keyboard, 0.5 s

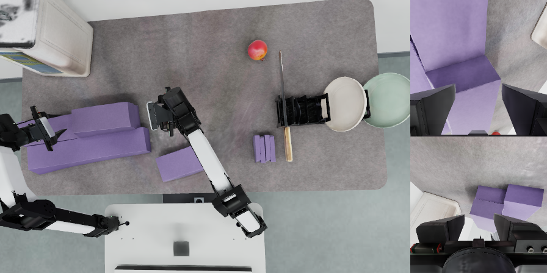R -262 896 156, -71 67 20, 1 29 -96, 51. L -653 914 117, 35 84 42, -14 -39 91, 54. Camera 1059, -10 99 7, 99 10 0

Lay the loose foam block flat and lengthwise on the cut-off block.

R> a48 f7 w8 i2 q7 z5
